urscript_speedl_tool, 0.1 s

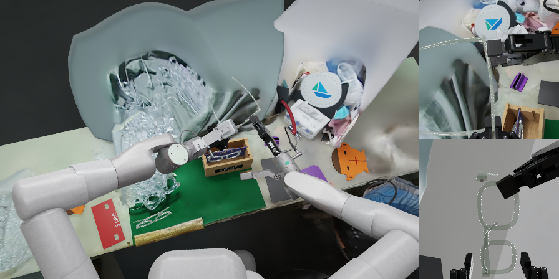R 142 834 479, -55 -28 79, -28 -83 -48, 62. L 55 864 450, 64 50 58, 49 32 -81, 4. Camera 1133, -1 90 44, 100 1 0

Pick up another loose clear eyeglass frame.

speedl(in_tool([0.007, -0.006, 0.000, 0.02, 0.02, -0.02]), a=5) # right
rq_move(174) # right
speedl(in_tool([0.000, 0.000, 0.000, 0.00, 0.00, 0.00]), a=5) # left
rq_move(255) # left
